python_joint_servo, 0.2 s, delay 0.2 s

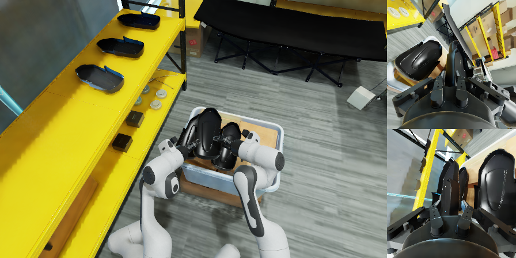R joints 67 -38 -39 -101 13 118 -19, 476 -85 748, 37 76 -53, 13 -60 -79, 55. L joints 43 -61 -32 -117 -62 120 -74, 431 31 741, 84 -29 -45, 21 -59 78, 28. Camera -130 -145 1715, 54 18 -82, 31 -95 0
right.servo_j([1.166, -0.659, -0.685, -1.758, 0.219, 2.057, -0.329])
right.gripper.move(0.055)
left.servo_j([0.748, -1.064, -0.561, -2.046, -1.088, 2.090, -1.292])
left.gripper.move(0.028)

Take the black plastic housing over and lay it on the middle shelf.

right.servo_j([1.169, -0.658, -0.692, -1.757, 0.220, 2.047, -0.334])
left.servo_j([0.741, -1.077, -0.556, -2.048, -1.082, 2.089, -1.294])
left.gripper.move(0.000)
